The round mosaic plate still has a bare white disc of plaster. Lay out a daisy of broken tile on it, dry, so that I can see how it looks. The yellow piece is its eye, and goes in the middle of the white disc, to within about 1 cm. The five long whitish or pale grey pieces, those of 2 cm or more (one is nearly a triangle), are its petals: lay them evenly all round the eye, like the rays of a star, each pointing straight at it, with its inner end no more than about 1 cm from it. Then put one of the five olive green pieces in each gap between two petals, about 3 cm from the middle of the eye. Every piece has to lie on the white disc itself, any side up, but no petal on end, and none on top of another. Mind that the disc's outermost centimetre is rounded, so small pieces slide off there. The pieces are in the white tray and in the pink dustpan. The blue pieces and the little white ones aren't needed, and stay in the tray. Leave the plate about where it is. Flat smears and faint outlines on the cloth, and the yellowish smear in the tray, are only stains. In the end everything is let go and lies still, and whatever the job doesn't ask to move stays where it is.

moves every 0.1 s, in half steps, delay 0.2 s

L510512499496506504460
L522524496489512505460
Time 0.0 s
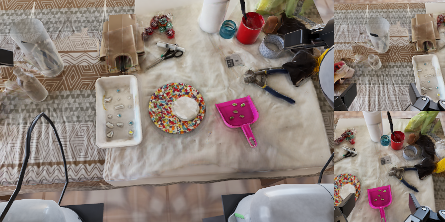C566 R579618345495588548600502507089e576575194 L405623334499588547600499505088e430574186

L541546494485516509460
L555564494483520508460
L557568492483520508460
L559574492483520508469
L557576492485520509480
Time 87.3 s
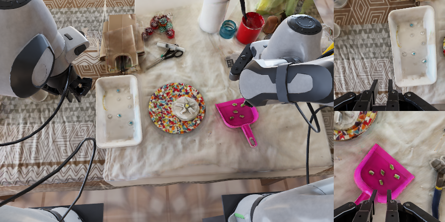C566 R571691344499600500554501584019e579547258 L437667334500600500600500501021e419549227

R508588481498456498500
R507584487498462496500
R505572492498472496500
R503560494498478498500
R500552496498486498500
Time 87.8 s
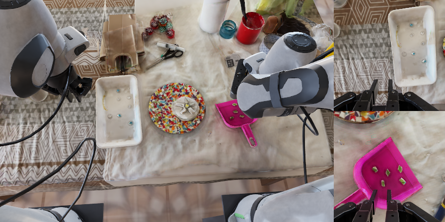C566 R572702341499600501530500595019e577547266 L437667334500600500600500501021e419549227

R502546498498492498500
R502536500
R502532500
R502530502
R500526504
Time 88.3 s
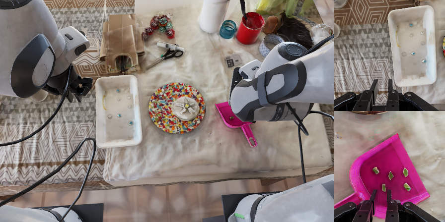C566 R572709340499600500524500597019e573549275 L437667334500600500600500501021e419549227

R500522504
R497516506
R495512506
R495510506
R496510504
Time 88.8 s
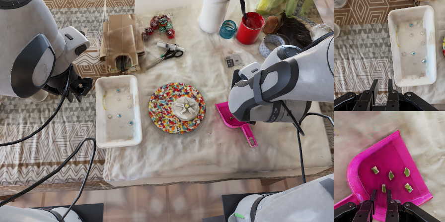C566 R573711340499600500524500597019e572550278 L437667334500600500600500501021e419549227

R496510502
R498512502
R500512502
R502512502
R502512500
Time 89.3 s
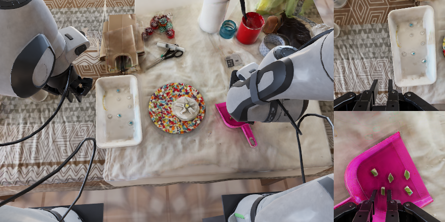C566 R572712341500600500523500597019e571550280 L437667334500600500600500501021e419549227

R502508500
R502504500
hold
R502498500
R502496500
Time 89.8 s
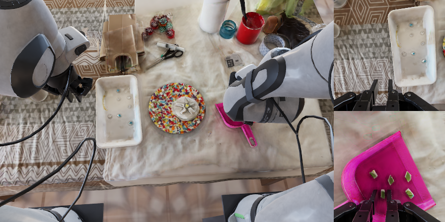C566 R572714341500600499523500597019e569551283 L437667334500600500600500501021e419549227

R502496500
R502496500
R502496500
R502496498
hold
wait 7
